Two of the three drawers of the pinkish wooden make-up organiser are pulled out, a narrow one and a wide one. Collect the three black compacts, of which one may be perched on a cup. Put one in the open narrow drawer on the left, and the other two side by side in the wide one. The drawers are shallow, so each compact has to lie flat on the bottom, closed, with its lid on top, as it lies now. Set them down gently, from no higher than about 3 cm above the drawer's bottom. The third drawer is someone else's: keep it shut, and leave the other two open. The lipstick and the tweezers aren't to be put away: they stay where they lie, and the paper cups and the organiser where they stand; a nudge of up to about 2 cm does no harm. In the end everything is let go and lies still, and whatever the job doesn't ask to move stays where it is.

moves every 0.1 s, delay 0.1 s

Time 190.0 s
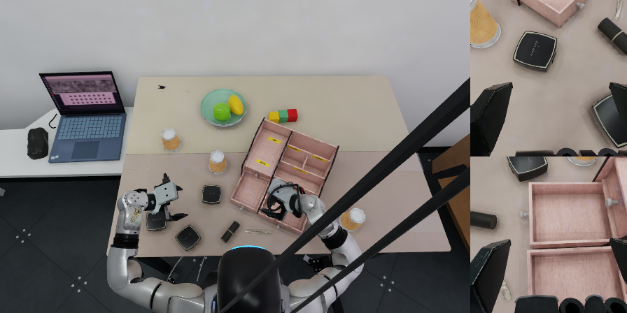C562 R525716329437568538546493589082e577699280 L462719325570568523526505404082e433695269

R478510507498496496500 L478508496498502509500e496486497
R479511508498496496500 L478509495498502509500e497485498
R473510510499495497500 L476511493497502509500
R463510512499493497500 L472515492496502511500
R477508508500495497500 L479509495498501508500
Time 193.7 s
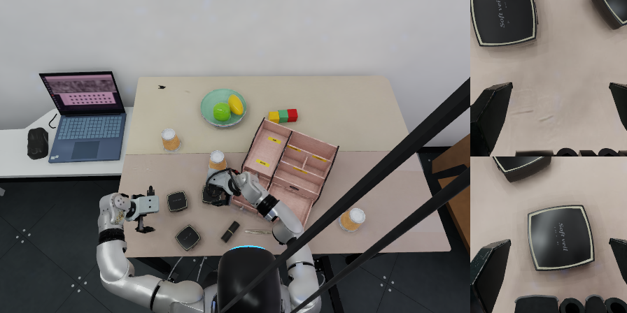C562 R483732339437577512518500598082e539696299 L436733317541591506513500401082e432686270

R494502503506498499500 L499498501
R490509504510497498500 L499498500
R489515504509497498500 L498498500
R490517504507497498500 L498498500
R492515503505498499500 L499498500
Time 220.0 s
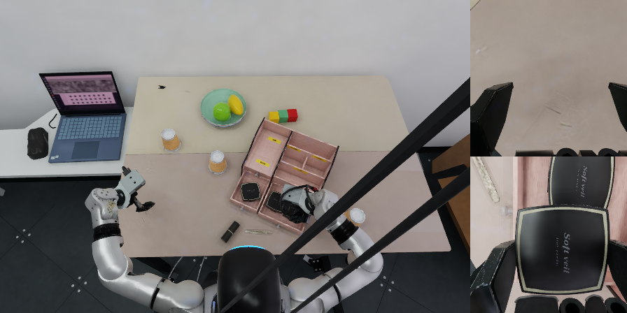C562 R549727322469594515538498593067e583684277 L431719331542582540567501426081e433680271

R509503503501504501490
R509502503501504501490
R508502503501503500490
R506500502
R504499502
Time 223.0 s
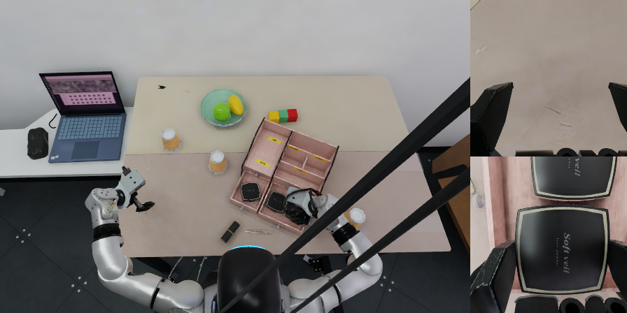C562 R553736323468593517542498591067e584688275 L431719331542582540567501426081e433680271

R502512502
R502506501501501499514
R502503501501501500507
R502501500
hold
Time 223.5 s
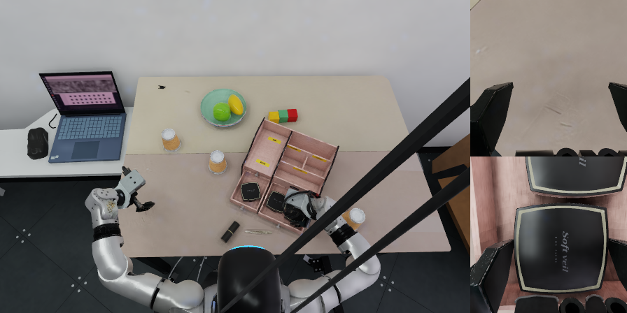C562 R553740323468593518543498590075e583690275 L431719331542582540567501426081e433680271

hold
hold
hold
hold
hold
R500491501
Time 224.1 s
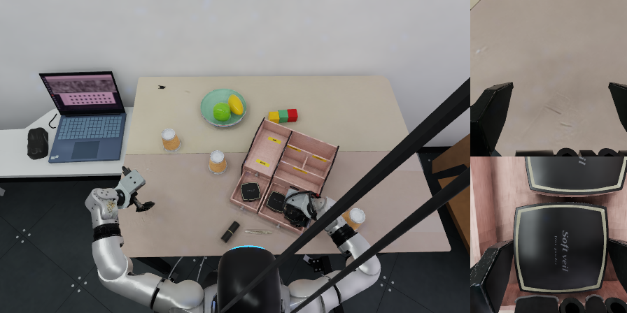C562 R553740323468593518543497590074e583690275 L431719331542582540567501426081e433680271

R500483500
R499473500
R498468499
R506463494501502504508
R515461489502504507508
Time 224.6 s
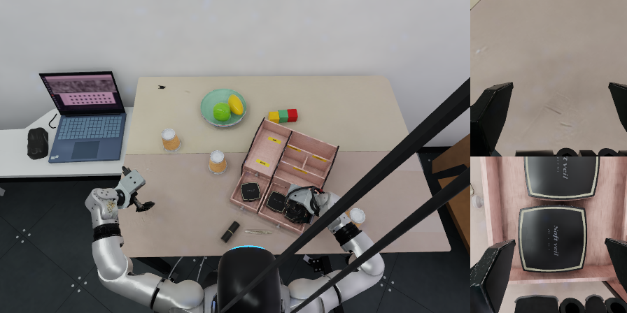C562 R554730324469593520544495590076e584685273 L431719331542582540567501426081e433680271

R521460486504505510505
R520460487505504512500
R515466491505503511500
R507471496505501510500
R501484499503500507500
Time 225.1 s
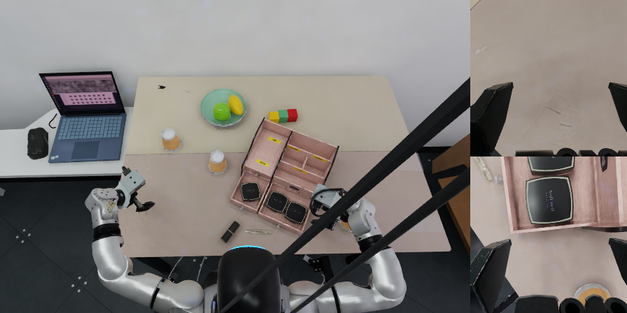C562 R565716318462589526551497586081e586672262 L431719331542582540567501426081e433680271

R500493500502500504500
R499498500
hold
hold
R501501500
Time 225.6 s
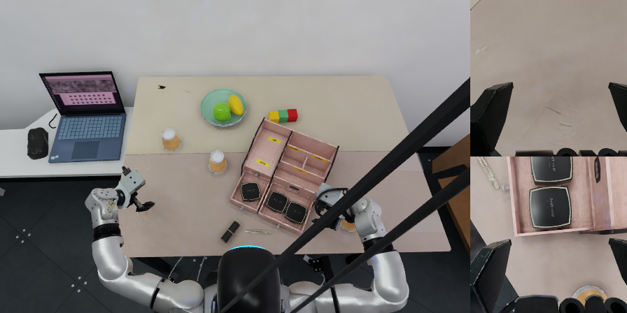C562 R565711318457586528550497586081e585669260 L431719331542582540567501426081e433680271

R502501500
R502501500
hold
hold
hold
hold
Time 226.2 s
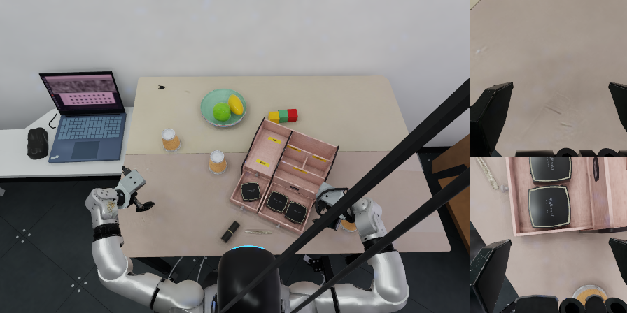C562 R565711318457586528551497586081e586669260 L431719331542582540567501426081e433680271

hold
hold
hold
hold
hold
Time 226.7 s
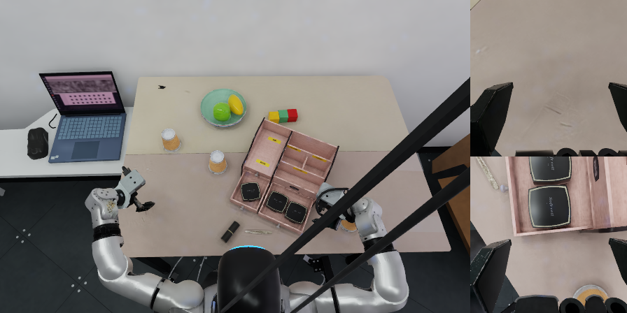C562 R565712318457586528551498586081e586669260 L431719331542582540567501426081e433680271

hold
hold
hold
hold
hold
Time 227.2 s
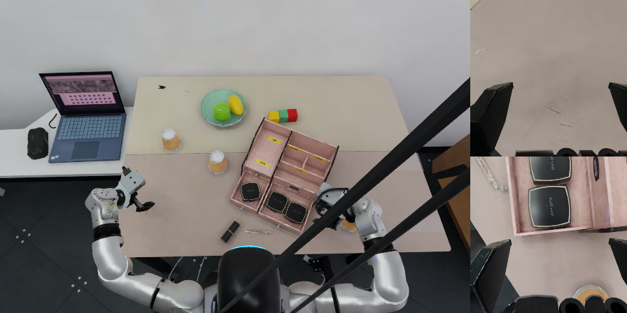C562 R565712318457586528551498586081e586669260 L431719331542582540567501426081e433680271

done
